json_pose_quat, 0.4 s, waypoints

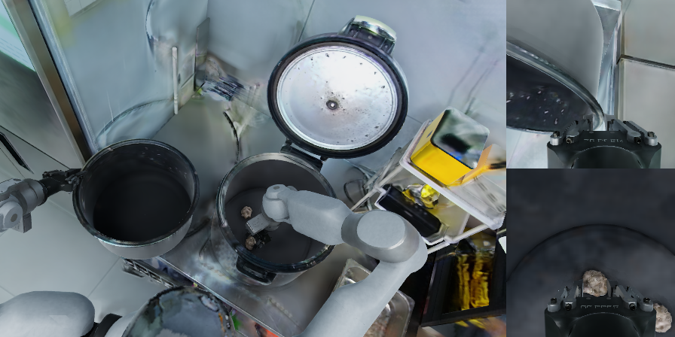R 404 -126 71, -10 9 -99, 65 76 0, 36. L 422 445 223, 78 -15 -61, 10 99 -12, 18. Camera -1 -4 1196, 53 -5 -85, 22 -96 19
{"right": {"position": [0.404, -0.126, 0.071], "rotation": [0.065, -0.346, -0.936, -0.024], "gripper": 0.036}, "left": {"position": [0.422, 0.445, 0.223], "rotation": [0.434, 0.018, 0.897, -0.077], "gripper": 0.018}}

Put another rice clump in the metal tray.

{"right": {"position": [0.409, -0.131, 0.124], "rotation": [0.065, -0.346, -0.936, -0.023], "gripper": 0.035}, "left": {"position": [0.420, 0.446, 0.221], "rotation": [0.430, 0.016, 0.900, -0.077], "gripper": 0.000}}
